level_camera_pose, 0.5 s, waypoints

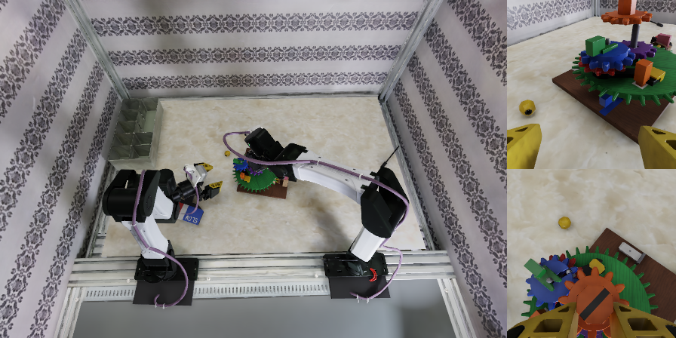R 1 790 509, -30 74 60, 89 0 45, 20. L -144 871 474, 82 18 55, 55 3 -83, 65. Camera 957, -1 87 50, 100 1 0
R500697377470574560589500545020 L464718369582518555555503417065

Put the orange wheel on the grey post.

R501696374468572561589501545007
